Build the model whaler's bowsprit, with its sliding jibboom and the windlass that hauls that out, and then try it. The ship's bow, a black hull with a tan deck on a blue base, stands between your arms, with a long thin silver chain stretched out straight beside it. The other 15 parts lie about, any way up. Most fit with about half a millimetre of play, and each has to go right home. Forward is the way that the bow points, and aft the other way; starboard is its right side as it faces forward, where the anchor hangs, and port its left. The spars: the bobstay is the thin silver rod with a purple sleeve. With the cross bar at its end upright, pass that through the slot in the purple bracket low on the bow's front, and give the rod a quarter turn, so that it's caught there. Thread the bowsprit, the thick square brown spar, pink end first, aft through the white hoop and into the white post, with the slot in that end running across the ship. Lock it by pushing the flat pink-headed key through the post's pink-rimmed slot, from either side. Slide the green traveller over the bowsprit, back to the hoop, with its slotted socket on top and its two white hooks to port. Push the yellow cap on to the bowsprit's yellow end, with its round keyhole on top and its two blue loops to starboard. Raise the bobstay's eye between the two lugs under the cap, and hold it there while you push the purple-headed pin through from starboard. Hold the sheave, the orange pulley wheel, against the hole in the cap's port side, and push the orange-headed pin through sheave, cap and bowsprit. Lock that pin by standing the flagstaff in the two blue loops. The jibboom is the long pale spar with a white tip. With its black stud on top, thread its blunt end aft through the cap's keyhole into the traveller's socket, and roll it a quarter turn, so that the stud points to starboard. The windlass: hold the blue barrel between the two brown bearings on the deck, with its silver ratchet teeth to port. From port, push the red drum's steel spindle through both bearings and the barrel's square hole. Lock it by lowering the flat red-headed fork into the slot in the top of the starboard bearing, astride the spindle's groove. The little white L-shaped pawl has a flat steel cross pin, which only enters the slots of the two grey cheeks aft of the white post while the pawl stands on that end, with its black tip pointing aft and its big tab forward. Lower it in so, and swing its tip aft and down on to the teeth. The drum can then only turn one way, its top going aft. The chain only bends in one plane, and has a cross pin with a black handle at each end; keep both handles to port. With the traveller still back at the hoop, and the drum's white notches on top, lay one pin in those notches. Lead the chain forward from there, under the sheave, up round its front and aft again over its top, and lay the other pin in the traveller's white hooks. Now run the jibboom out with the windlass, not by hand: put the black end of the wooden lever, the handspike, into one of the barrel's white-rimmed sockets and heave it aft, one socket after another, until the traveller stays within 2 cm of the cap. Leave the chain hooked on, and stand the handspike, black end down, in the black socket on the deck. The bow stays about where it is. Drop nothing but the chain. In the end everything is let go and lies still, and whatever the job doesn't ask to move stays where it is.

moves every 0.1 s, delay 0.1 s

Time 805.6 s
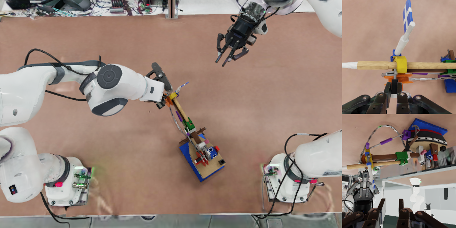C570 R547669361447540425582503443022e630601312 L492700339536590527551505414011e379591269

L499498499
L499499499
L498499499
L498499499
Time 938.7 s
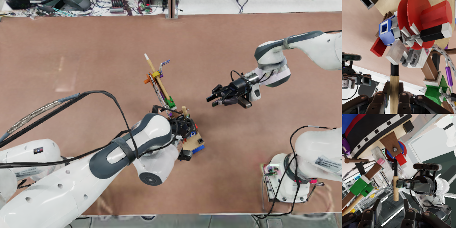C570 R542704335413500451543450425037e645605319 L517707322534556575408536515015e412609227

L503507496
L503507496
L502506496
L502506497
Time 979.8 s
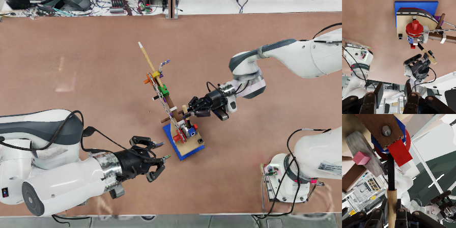C570 R514703320412501452541449424015e633604318 L498660276566565537450501587037e340600252

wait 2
R499500500500500501490
R499501499
R500503499
R500504498
R500505498
R500506498
R501508497
R501509497
R501510496
R502512495
R502513495
R502513495
R502513495
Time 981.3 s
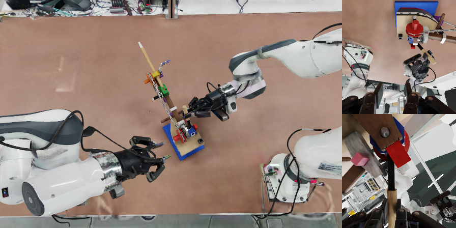C570 R514703319412501452541449424015e633604318 L498660276566565537450501587037e340600252

R502513495
R502514495
R502514495
R501514495
R501513495
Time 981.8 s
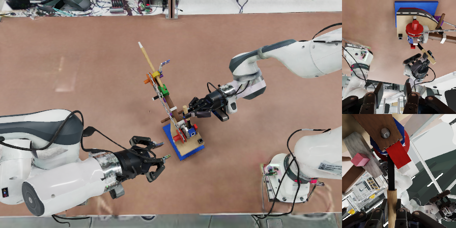C570 R515703319412500452541449424015e633605319 L498660276566565537450501587037e340600252

R499509497
R499503499
R498502499
R498501499
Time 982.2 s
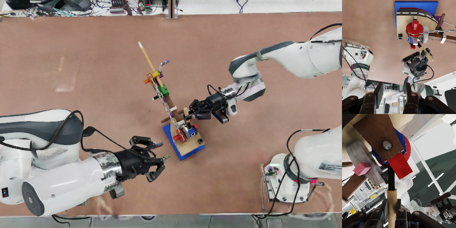C570 R515706318412499453541449424015e633606321 L498660276566565537450501587037e340600252

R498501499
R498501499
R498501499
R498501499
R498501499
R498501499
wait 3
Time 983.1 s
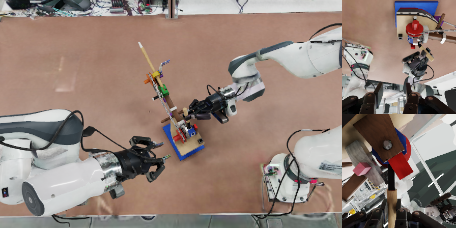C570 R515706318412500452541450424015e633606321 L498660276566565537450501587037e340600252

hold
hold
R504498494507500503490
R507496489514500507490
R509495484520500510490
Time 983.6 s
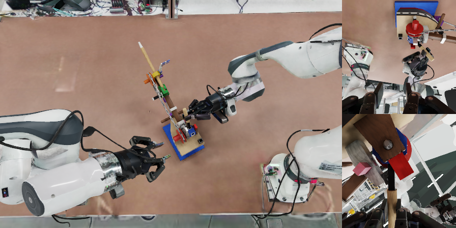C570 R515706318412500452542452423015e633606321 L498660276566565537450501587037e340600252

R513494481523500511490
R515495480525501511490
R517496480526502510490
R517498480527503510490
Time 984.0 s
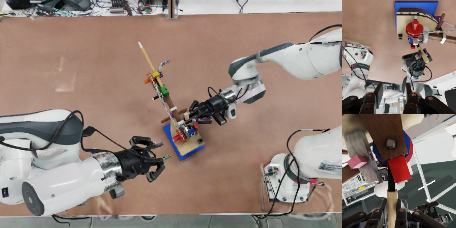C570 R516704313413496450549474417015e633605320 L498660276566565537450501587037e340600252

R518500480527503509490
R518502480527503509490
R518504481526504509490
R518506483526504509490
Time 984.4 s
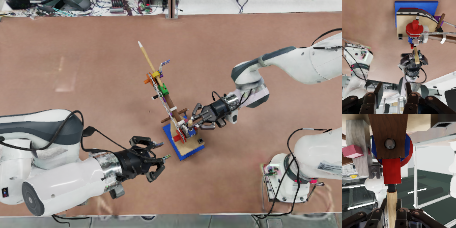C570 R519703307414495449551502414015e632603315 L498660276566565537450501587037e340600252

R518507484526504509490
R518508485526504509490
R517510486525505508490
R517511487525505508490
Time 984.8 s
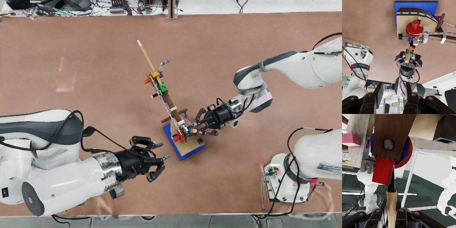C570 R522704301414495448548529417015e632601312 L498660276566565537450501587037e340600252

R516512488525505508490
R516514489525505509490
R516515491524505509490
R512511496517505505490
